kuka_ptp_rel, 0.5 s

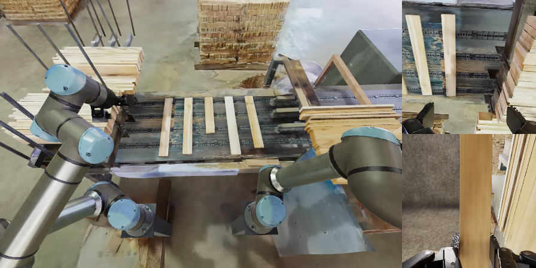R joints -17 -69 77 -7 -46 -270, 204 -732 428, 87 49 0, 1 0 -100, 37. L joints 56 -126 104 -94 -74 -30, 380 306 477, 49 2 -87, -2 100 1, 88. Camera -119 -33 1041, 53 1 -85, -2 -100 -2

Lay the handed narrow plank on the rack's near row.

R: PTP_REL {A1 14.94, A2 -2.23, A3 2.98, A4 -0.88, A5 3.86, A6 0.22}
R: GRIP(0.0)
L: PTP_REL {A1 -1.99, A2 0.04, A3 -0.16, A4 0.65, A5 0.84, A6 -1.91}
